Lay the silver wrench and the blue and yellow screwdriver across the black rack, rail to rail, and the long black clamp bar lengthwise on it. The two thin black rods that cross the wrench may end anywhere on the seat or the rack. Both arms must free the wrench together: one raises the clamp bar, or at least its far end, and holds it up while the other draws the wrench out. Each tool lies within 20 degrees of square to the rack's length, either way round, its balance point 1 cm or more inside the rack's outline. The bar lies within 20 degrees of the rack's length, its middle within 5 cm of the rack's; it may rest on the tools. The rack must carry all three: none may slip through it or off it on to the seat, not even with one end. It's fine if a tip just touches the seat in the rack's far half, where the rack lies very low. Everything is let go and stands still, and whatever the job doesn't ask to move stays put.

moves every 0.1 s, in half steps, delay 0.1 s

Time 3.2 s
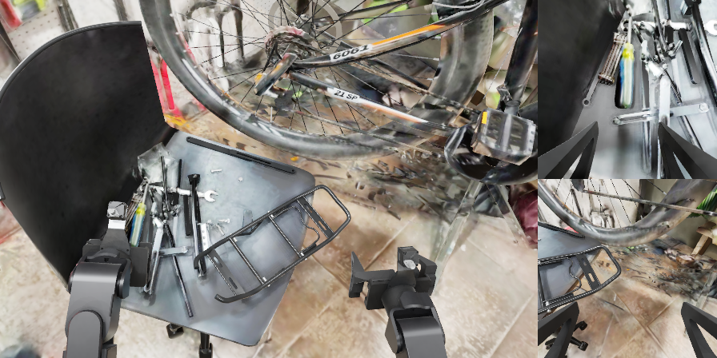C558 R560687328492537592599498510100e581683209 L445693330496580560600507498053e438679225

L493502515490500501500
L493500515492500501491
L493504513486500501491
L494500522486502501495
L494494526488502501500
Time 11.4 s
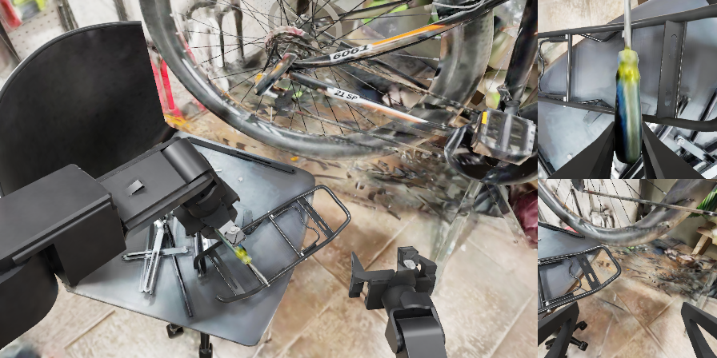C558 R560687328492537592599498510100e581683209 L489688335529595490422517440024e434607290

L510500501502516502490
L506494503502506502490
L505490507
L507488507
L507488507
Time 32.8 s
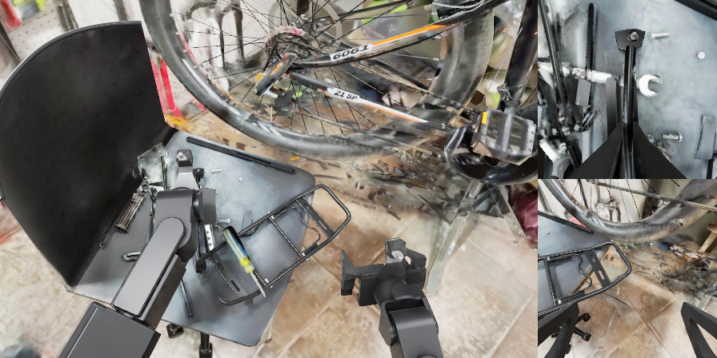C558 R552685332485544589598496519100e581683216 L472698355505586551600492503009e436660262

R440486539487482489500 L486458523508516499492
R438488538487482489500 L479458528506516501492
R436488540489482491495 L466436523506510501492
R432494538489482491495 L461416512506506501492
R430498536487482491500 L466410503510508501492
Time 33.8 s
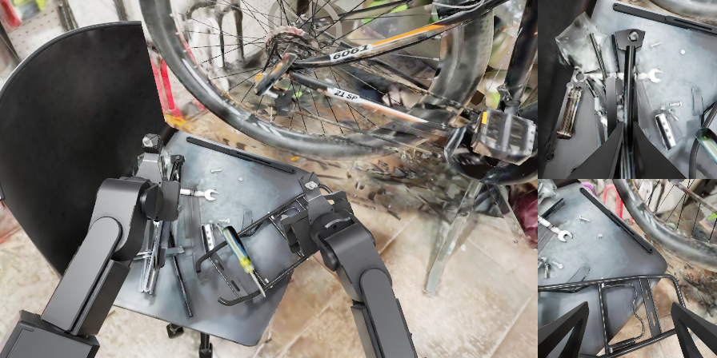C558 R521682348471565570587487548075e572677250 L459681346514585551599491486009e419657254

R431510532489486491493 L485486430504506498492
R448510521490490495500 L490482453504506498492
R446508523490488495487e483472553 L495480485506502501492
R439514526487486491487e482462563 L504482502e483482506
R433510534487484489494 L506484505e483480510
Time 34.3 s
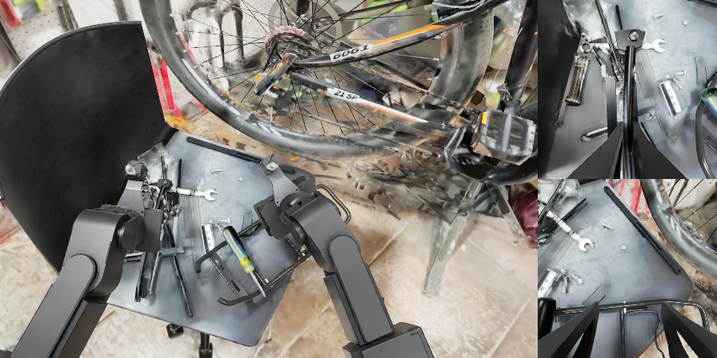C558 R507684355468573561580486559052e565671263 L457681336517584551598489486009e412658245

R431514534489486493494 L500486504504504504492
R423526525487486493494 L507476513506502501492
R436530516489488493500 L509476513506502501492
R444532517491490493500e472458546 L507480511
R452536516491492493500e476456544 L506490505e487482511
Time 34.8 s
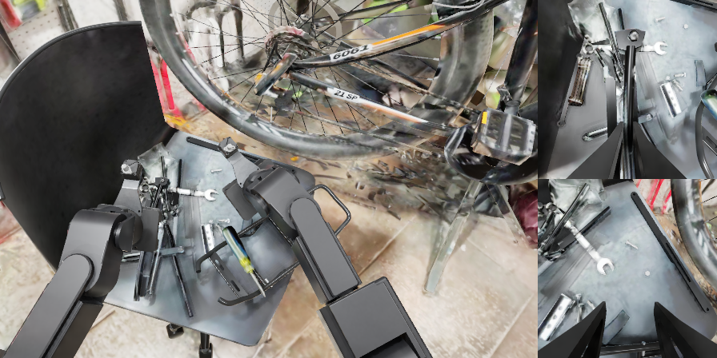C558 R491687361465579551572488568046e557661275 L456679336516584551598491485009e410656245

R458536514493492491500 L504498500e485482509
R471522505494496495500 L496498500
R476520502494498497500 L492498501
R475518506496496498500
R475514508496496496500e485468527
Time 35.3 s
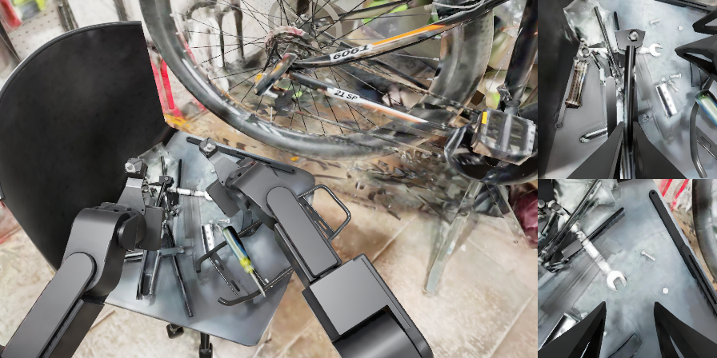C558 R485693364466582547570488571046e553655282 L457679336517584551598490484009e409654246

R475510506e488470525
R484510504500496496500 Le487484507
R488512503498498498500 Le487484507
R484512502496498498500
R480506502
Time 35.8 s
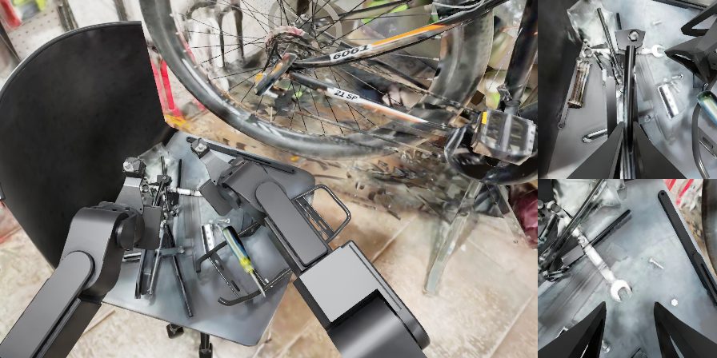C558 R482696365466583545568489572046e551650285 L456679336516584552598491484009e408653247

R482504502498496498500 L504502500
R488504501e495482514 L504502500
R496502502e499486510
R502498504
R504498504
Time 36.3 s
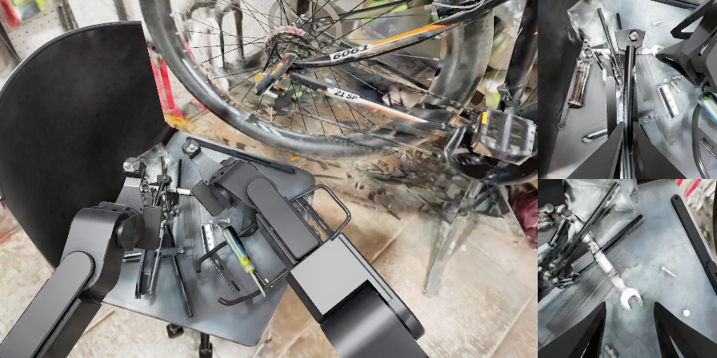C558 R478696364465583543567490574046e548647287 L457679336516584552598491484009e408653247

R504500504
R504498504
hold
hold
hold
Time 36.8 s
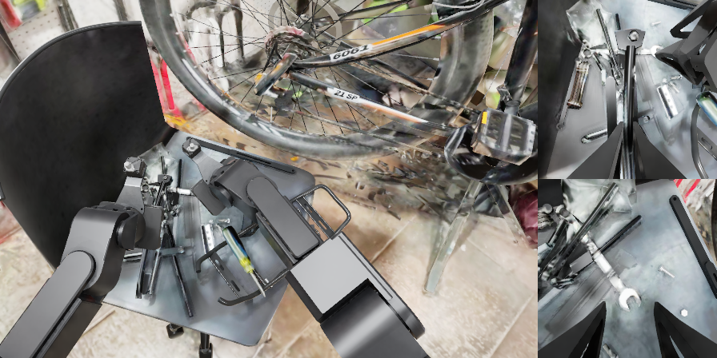C558 R478696365465583543567489574046e548646288 L457679336516584552598491484009e408652247

hold
R499516506500504498500
R497526510
R494526501
R486522497496502500500
R486520499
R488518497
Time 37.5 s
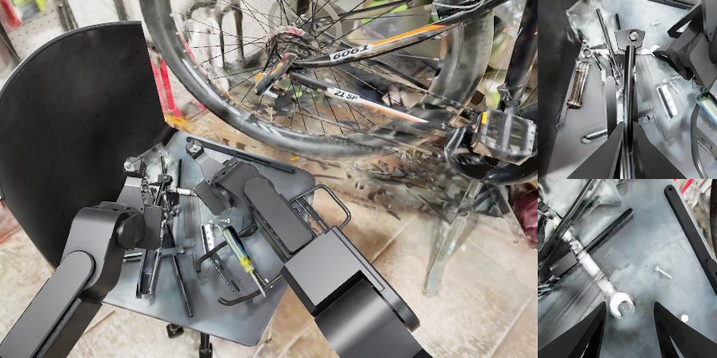C558 R479701368468583545569488571046e545643289 L457679336516584552598491484009e408652247

R490518495
R492518495
R491516493
R489512493
R488510495e487484507
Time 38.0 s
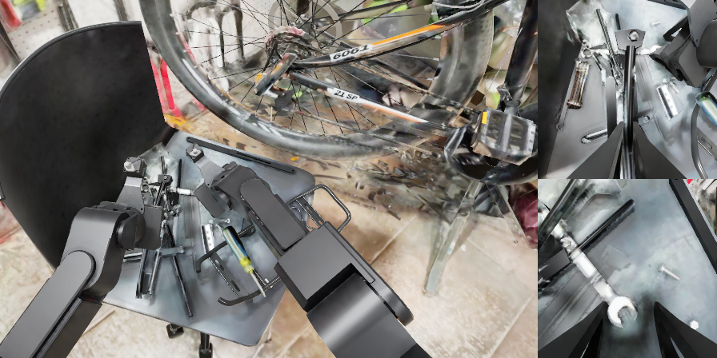C558 R479705368468583545570488571046e543641290 L457679336516584552598491484009e408652247

R491510493e491486505
R495510491
R495510491
R495510491
R495510489
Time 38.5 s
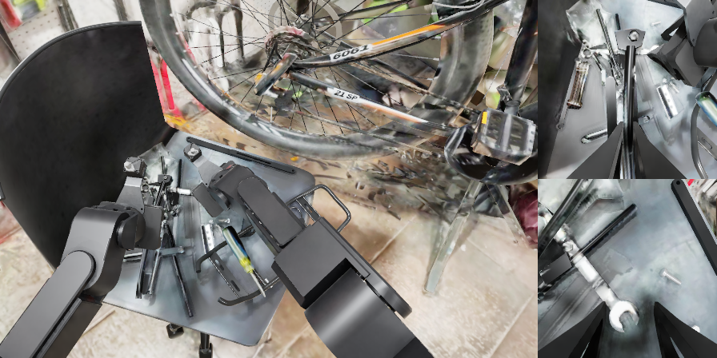C558 R478704369468583545569488571046e542639291 L457679336516584552598491484009e408652247

R495510489
R495508491
R495506491
R495506491
R495506493
R495506493
R497506494
R499506494
R501506494
R498506496
R500502496
R503500494
R503500494
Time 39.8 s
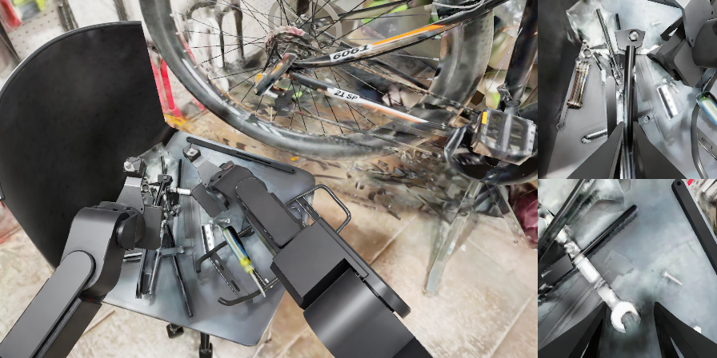C558 R477704368468584545569488571046e541639291 L457679336516584552598491484009e408652247

R504500496
R508502501
R510504503
R512506503
R512508503500500500504
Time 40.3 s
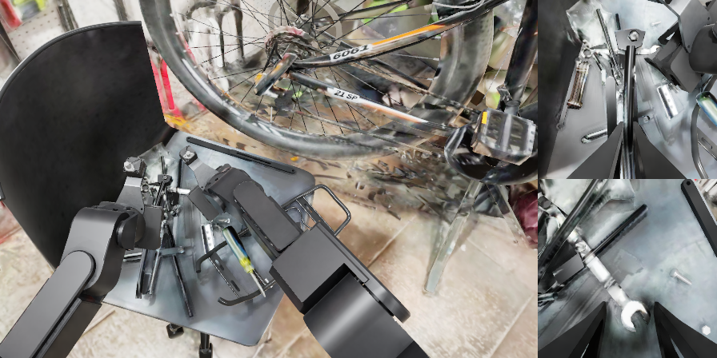C558 R476705367467583545569489572046e541640290 L457679336516584552598491484009e408652247

R512508503
R514510503
R516508503
R520510504
R518510504
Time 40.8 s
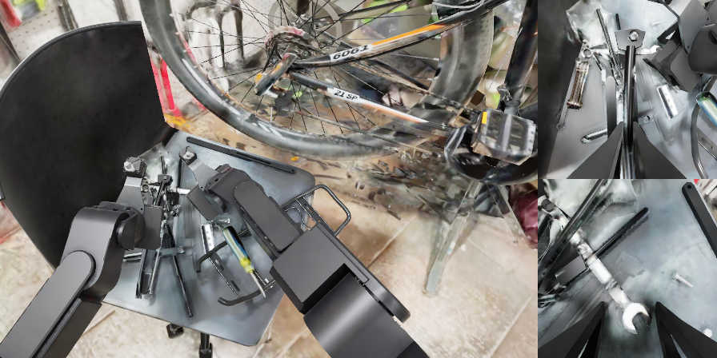C558 R476705367466583545568489572049e542640290 L457679336516584552598491484009e408652247

R518510504
R518510504
R520510504
R518506504
R518504504496504500500
R514500503496502502500
R514498503496502504500
R514500503
R515500507
R515500507
R515500507
R513500507
R515500507
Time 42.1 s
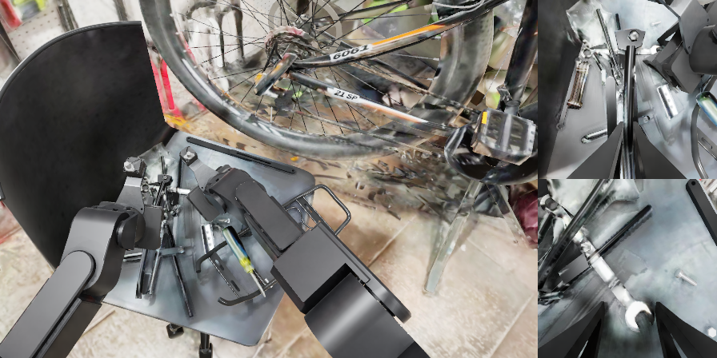C558 R476705366465583543568491572049e542640290 L457679336516584552598491484009e408652247

R513500507
R512500505
R506498505
R506498503
R504500502
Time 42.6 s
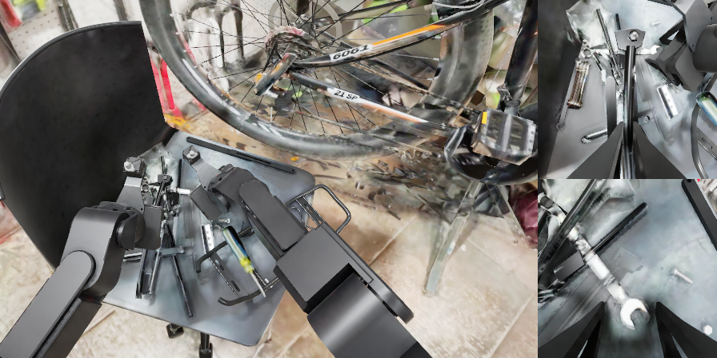C558 R477705366465583543569492572050e543641290 L457679336516584552598491484009e408652247

hold
hold
hold
R500502500500500500491
R502502502500500500491
R502502502500500500460
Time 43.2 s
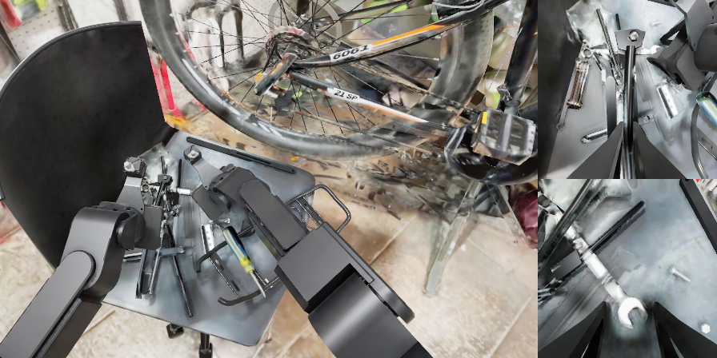C558 R477705367465583543569492572040e543641290 L457679336516584552598491484009e408652247

R502502502500500498460
R502502502500500498473
R502500500498500498473
R500502500498500498473
hold
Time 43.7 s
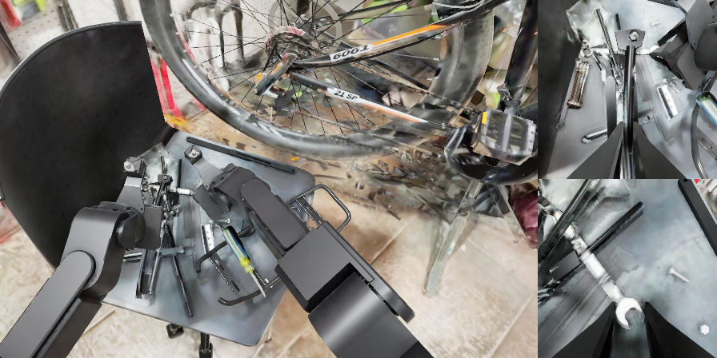C558 R478705367465583543569492572028e543640290 L457679336516584552598491484009e408652247

hold
R494500495
R496500498
R496500498
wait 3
R502492500500498500490
R506482503500494498490
R513472509501490494490
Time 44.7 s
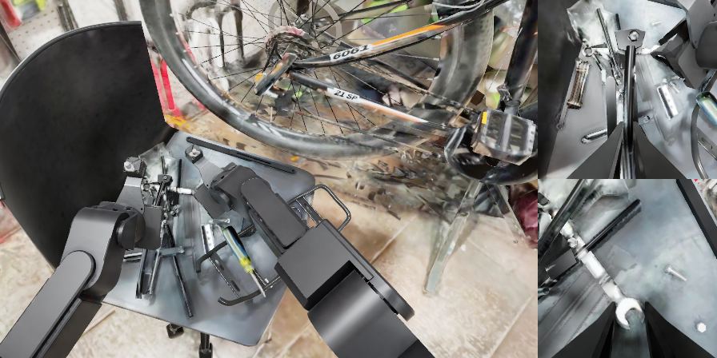C558 R478705366466585541568492573028e544640291 L457679336516584552598491484009e408652247

R526466521503488490490
R542458526503490486490
R550450527505492486490
R554450523507494487490
R551448517507494487490
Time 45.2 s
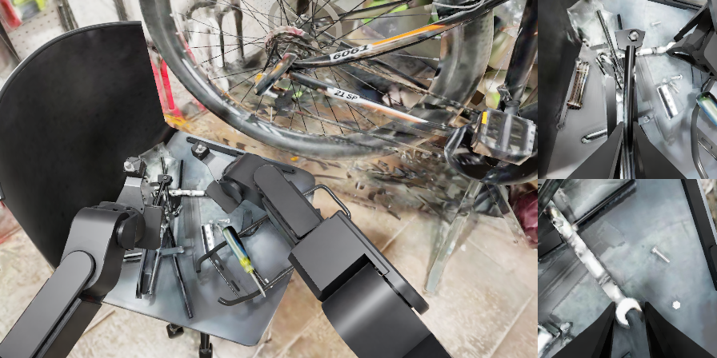C558 R490701368476591535561486578028e550639292 L457679336516584552598491484009e408652247

R540450506507494491490
R536454499509496495490
R543450492508504501490
R547442488507512507490e570532481
R538436480508520517490e569542468
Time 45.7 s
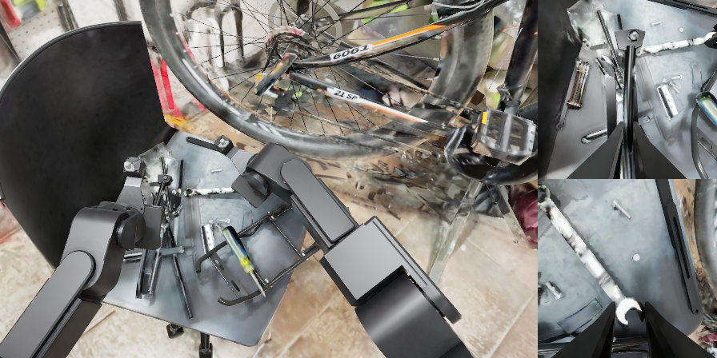C558 R503694365485593533564484575028e562645290 L457679336516584552598491484009e408652247

R537432473510526517490
R508450475508514517490
R501464464508512519490
R517472451506522519490
R516476457508516517490
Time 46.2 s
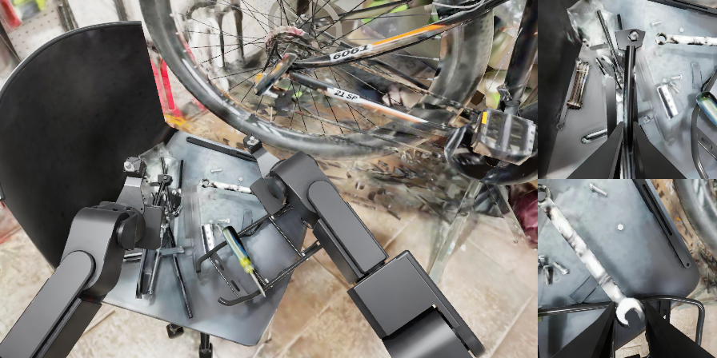C558 R511689356483592537581491559028e572656281 L457679336516584552598491484009e408652247

R520484454507518515490
R525476450508524517490
R516470457510518517490e534528459
R521480450507518515490e534526457
R529476449509522513490
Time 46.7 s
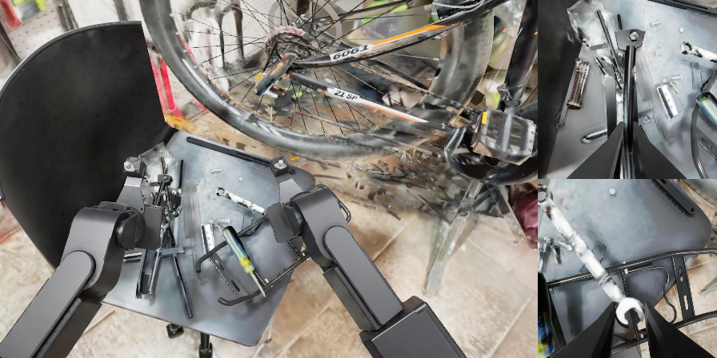C558 R518691344482590539592501540028e577667267 L457679336516584552598491484009e408652247

R515476451509516515490
R512488453507514515490
R520486464507518513490
R518484463507516513490e522516462
R508484479507510509490e522504482
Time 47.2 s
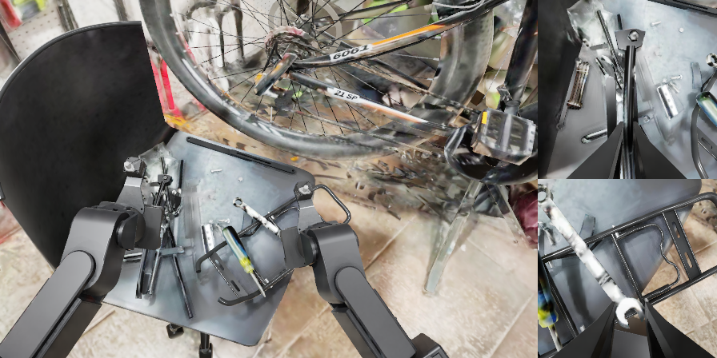C558 R523693331481589541597510522028e580673256 L457679336516584552598491484009e408652247

R507486489510504503490
R501494490510502505490
R500500484507502507490
R503500486506502505490
R501490494506502505490e515498495
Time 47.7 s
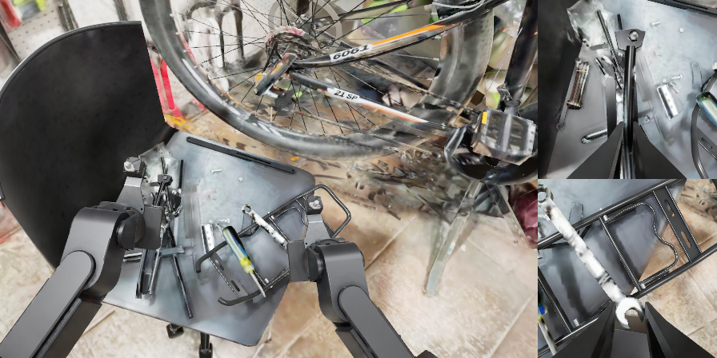C558 R525697328482589543598511518028e582675252 L457679336516584552598491484009e408652247

R500486498508502505490e516496500
R502486496508500503490
R501488494508502505490
R499488494508500505490
R498486498506500503490
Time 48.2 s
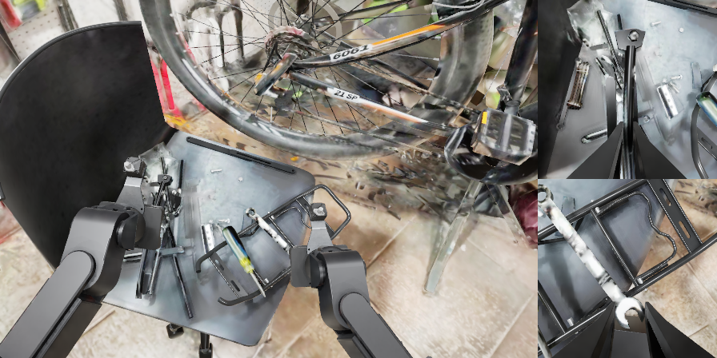C558 R526699326482588543598513515028e584675250 L457679336516584552598491484009e408652247

R496478504508498503490
R496476504508498503490
R497476506508498503490
R496476504508498503490
R500482504506500503490
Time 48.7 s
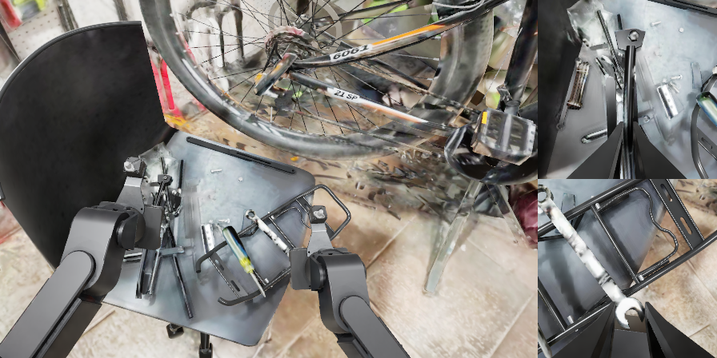C558 R525698326481587545598514515028e584675250 L457679336516584552598491484009e408652247

R500490504
R502494502e509494507
hold
hold
R496494504
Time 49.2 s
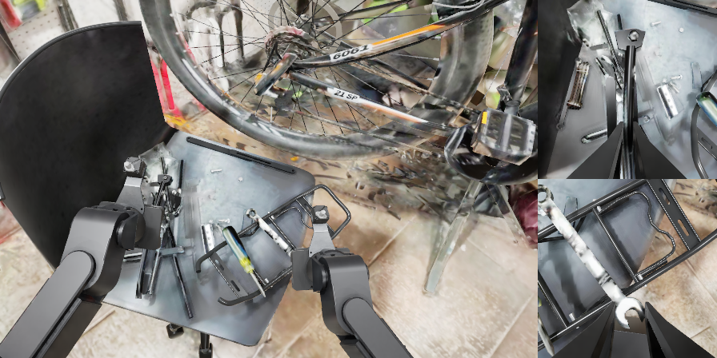C558 R526698326481587545598514515028e585675250 L457679336516584552598491484009e408652247

R496494504
R496496504
hold
hold
hold
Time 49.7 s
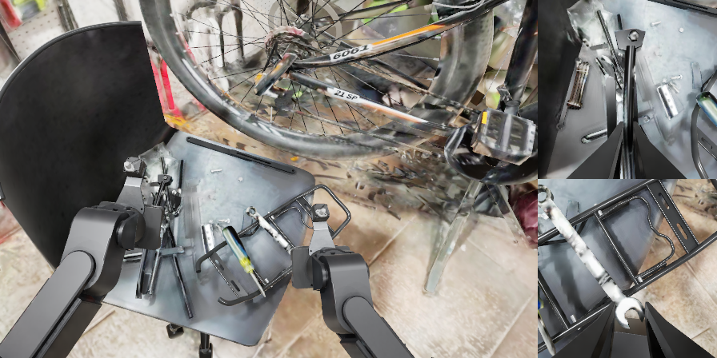C558 R526697327481587546598514515028e585675250 L457679336516584552598491484009e408652247

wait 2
R500510496
R501518494500502502490
R501524490
R501526488
R501530486494502499490
R501532488494502499490
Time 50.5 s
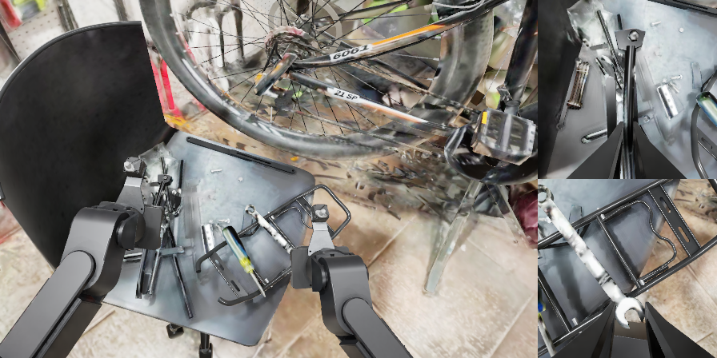C558 R525697327480585549598515515028e585675250 L457679336516584552598491484009e408652247

R501536486494502499490
R501532486494502499490e503502494
R499530488494502501490e504500496
R503522492
R513520493494502495490
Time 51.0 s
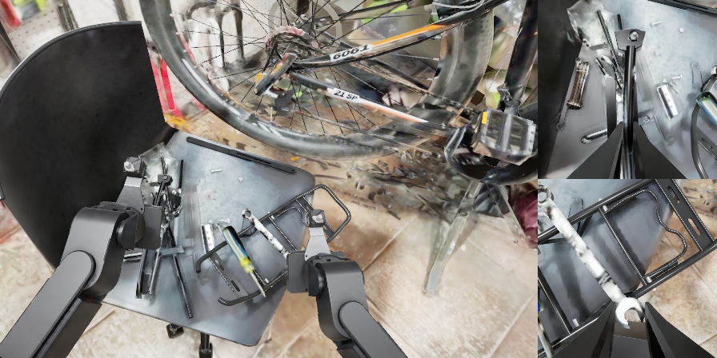C558 R523700326478585548597517515028e585675249 L457679336516584552598491484009e408652247

R513518493494502495490
R511518495
R510516497
R510516497
R508512497
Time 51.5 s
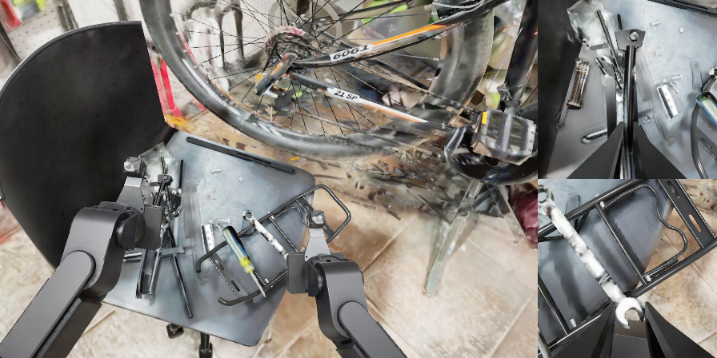C558 R524701326479586547598516514028e585675249 L457679336516584552598491484009e408652247

R506508497
R504506498
R502504498
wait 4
R500504498
R500504498498500498490
R502506496
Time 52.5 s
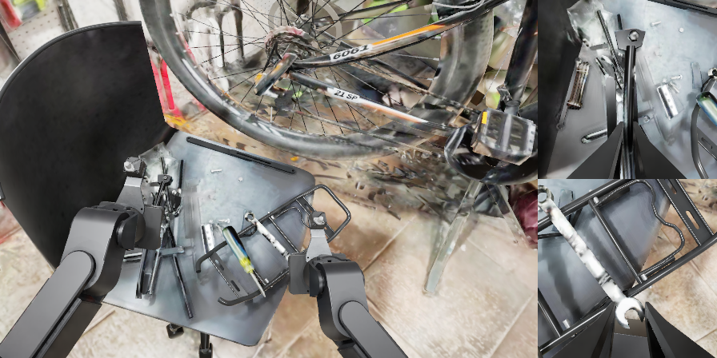C558 R525702325480587546598516514028e585675249 L457679336516584552598491484009e408652247

hold
R500504498498500498490
R500504498
hold
hold
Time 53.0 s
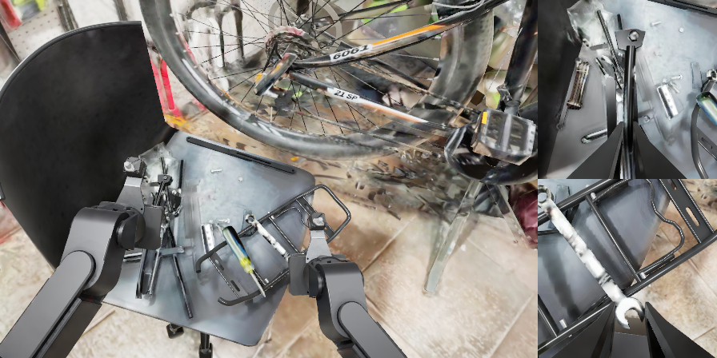C558 R525703325481587545598515514028e585675249 L457679336516584552598491484009e408652247

hold
hold
R500504500500500500490
R500504502500500502514
R500504500500500502508
R502504500500500500507
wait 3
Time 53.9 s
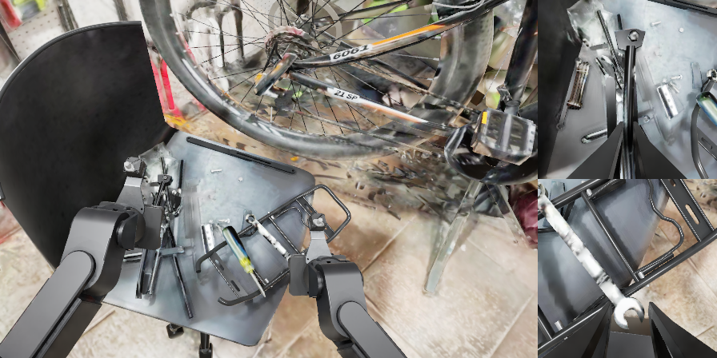C558 R525704325481587545598514513036e586675249 L457679336516584552598491484009e408652249

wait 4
R500496496500500500507 L527492509495510506492
R503490492500500500507 L554484519491518511492
R501488494502500500505 L548480525495514508492
R503480492502500502509 L562482524495516506491
R505472488502500500509 L569496517489522511492e528466563
R505474490504500500505 L559494518493516509492e523464556
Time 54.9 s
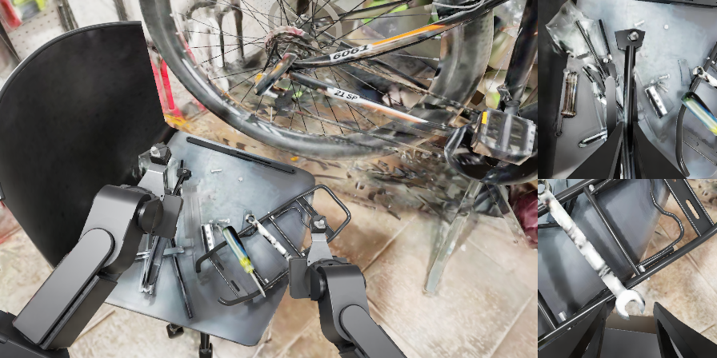C558 R526702323481588544598515513049e587675248 L467677340514589543596498471009e412647258

R512464483508500501500 L561488518495518510492
R519456472508500501500e535492489 L567500512489522513492
R516460477508498501500e535490495 L561500512491518509492
R532466483512498501500 L561498512493518507492e532462549
R548472480512500503500 L556504507491518511492e530454549
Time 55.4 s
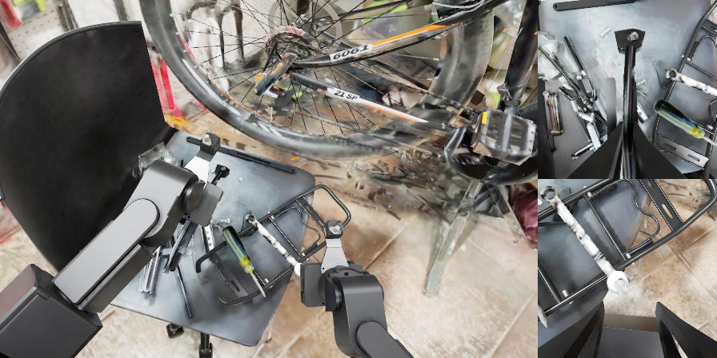C558 R531695319481585549598514514050e595674244 L481675342514593534590502456009e420639271

R565476472512502503500 L553502513491520515491
R574470483516504502500 L563502512491520511492
R566468482516502503500 L569504509489520511492
R566470480514502503500 L568506506489522511492e556452549
R545478488510502501500 L543504508493512507492e533450537
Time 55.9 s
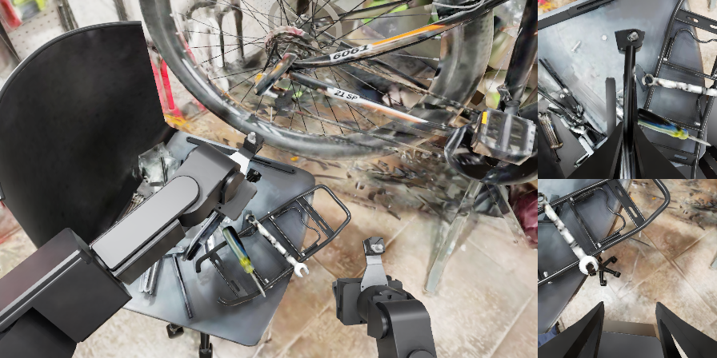C558 R548691312480579558598515514050e608671232 L494676344510597523580506441009e429631281

R543476490510502501500 L531498513497512514492
R549472487514502503500 L545504508491516511492
R574472479514502499500 L566504508489520511492
R551482487508502499500 L552500505495514506492e549458531
R518484500 L550510505493512507492e555454529
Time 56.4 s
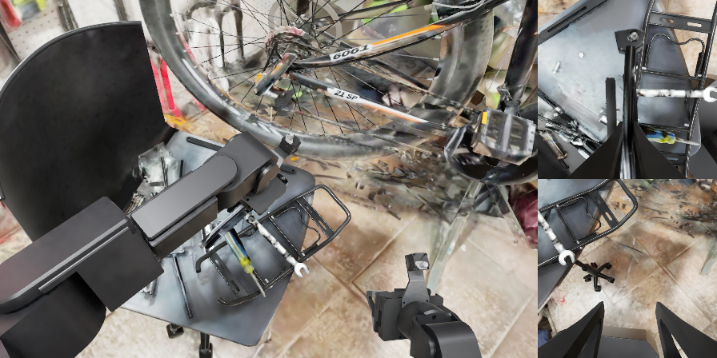C558 R562688308482575564598513513050e618666222 L506676346506598516571507430009e441622288

R492486503 L547520509492520519492
R491486505 L552540507491514515492
R491488505 L559546494493512507492
R494492503 L537544491496508504492
R498494504 L517546492494504503492e538496504
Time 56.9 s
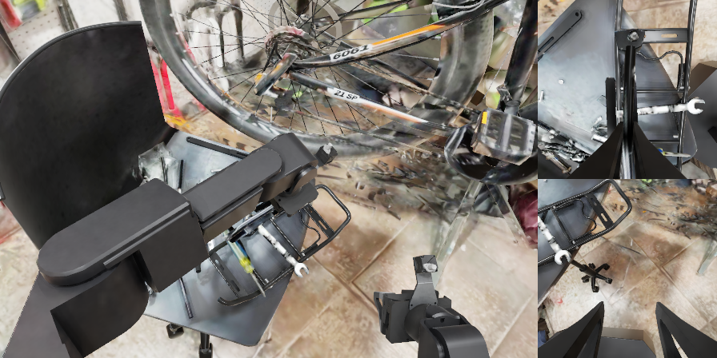C558 R561687308480574564598514513050e620665221 L516681348498599513560512421009e455617293

R500494504 L515544487494504503492e536494503
R500496504 L507534495497504510492
R498496502 L520514498
R498498502 L524510496
L518512496
